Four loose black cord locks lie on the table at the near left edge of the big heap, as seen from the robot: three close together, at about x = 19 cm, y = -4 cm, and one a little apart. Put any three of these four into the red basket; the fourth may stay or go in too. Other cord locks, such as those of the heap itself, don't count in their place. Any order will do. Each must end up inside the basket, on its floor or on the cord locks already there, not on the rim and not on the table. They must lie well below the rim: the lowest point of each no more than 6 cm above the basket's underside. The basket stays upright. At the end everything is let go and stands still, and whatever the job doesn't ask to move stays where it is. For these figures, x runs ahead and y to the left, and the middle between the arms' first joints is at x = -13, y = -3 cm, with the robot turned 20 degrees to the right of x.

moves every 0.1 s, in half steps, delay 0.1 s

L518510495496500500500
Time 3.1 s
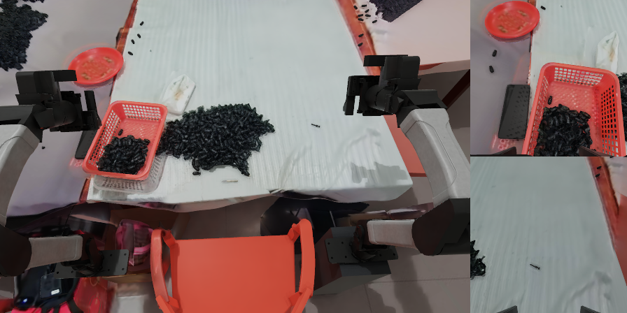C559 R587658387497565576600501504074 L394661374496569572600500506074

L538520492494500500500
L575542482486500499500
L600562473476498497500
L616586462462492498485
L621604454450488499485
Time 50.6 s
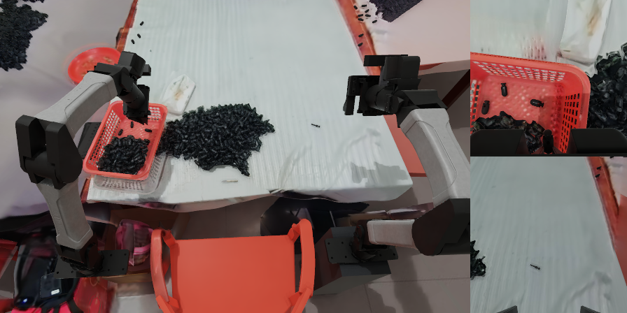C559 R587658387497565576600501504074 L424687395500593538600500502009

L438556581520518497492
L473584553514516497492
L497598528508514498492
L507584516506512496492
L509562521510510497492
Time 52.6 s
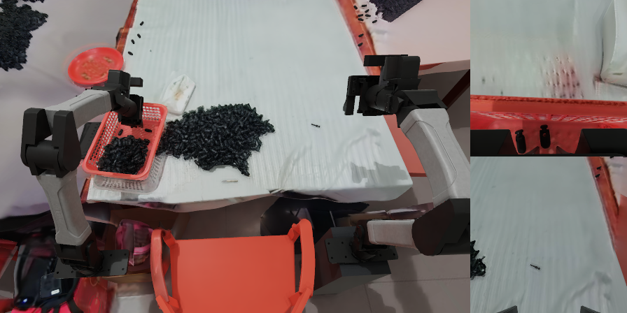C559 R587658387497565576600501504074 L411709409505587548600498494020

L500444500
L500394496502500500512
L498350492504500500512
L495328472504500500538
L493320448504500500530
L492344427502500500531
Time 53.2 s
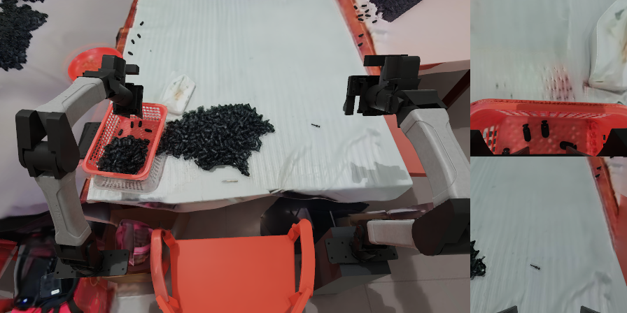C559 R587658387497565576600501504074 L411693409505587548600498493054

L490376419498500500510
L492416427496500500506
L493440442
L496458462
L495464474
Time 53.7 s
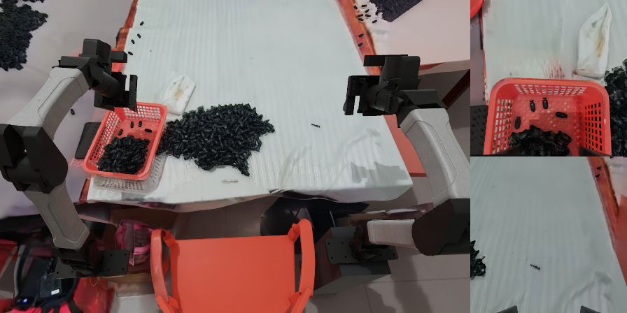C559 R587658387497565576600501504074 L410676400505588548600498493074

L497466484
L497464488
L497464490
L497464490506498500500
L496464492506498500500
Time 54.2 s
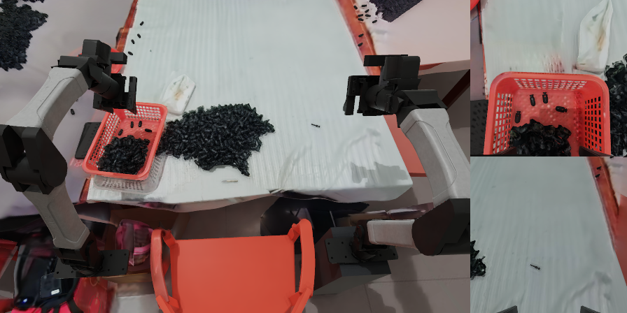C559 R587658387497565576600501504074 L410676398505589546600498493074

L498472496
L498484500
hold
L498506500
L498508500
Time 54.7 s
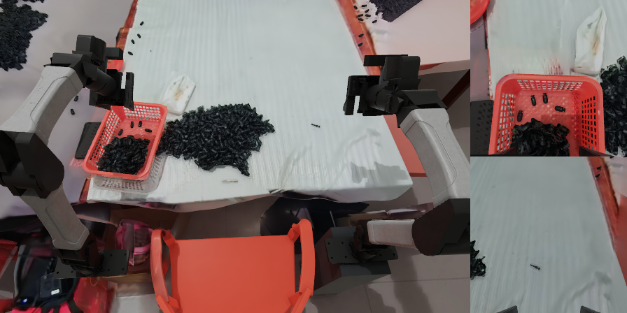C559 R587658387497565576600501504074 L410671397506587549600498493074

L500506502
L500506502
L500506502
L500506502
L500506502
L500506502
L500506502
L500504502
L500506502
L500506502
L500504502
L500504502
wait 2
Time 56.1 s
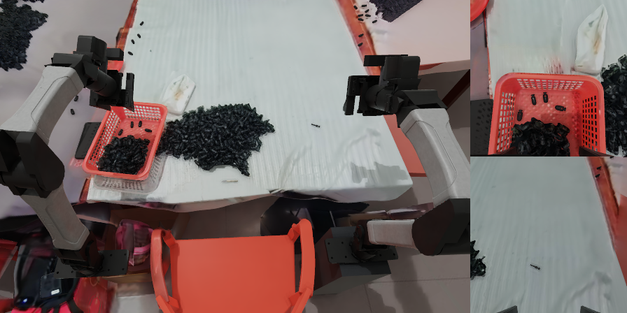C559 R587658387497565576600501504074 L410672397505587548600498493074

hold
hold
hold
hold
hold
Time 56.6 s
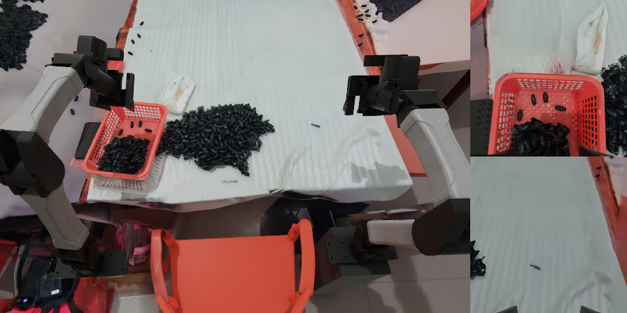C559 R587658387497565576600501504074 L410672397505587548600498493074

done
